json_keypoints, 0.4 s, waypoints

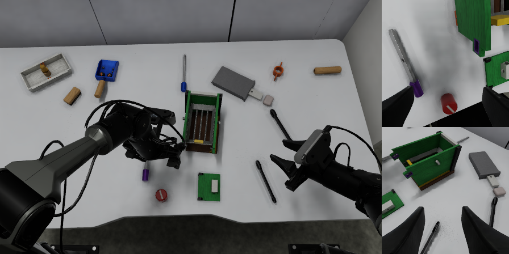R 248 -212 153, 58 61 -53, 74 -68 2, 43. L 250 84 91, -9 -22 -97, -28 -93 24, 87. Camera 9 2 853, 40 0 -92, -1 -100 -1
{"right": {"points": [178.5, -285.3, 217.3, 225.0, -190.2, 152.6, 271.5, -233.0, 154.0]}, "left": {"points": [260.3, 110.4, 207.4, 234.7, 34.0, 103.6, 264.5, 133.7, 78.2]}}

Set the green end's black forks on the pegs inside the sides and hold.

{"right": {"points": [177.8, -285.8, 217.6, 223.9, -189.5, 154.2, 270.9, -232.6, 154.9]}, "left": {"points": [183.1, -43.2, 178.5, 206.6, -91.6, 58.6, 213.7, 15.2, 64.8]}}
